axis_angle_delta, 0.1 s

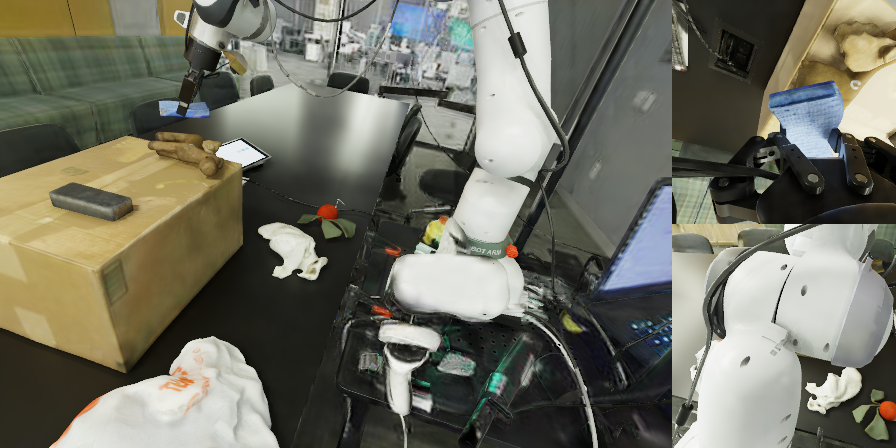R 746 -51 383, 32 18 -93, -47 88 1, 52. Camera 162 653 629, 18 -83 -53, -95 -29 14

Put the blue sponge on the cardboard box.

position: 2.1 3.3 0.1; rotation: -0.11 -0.08 -0.99 5.4; gripper: 1.2
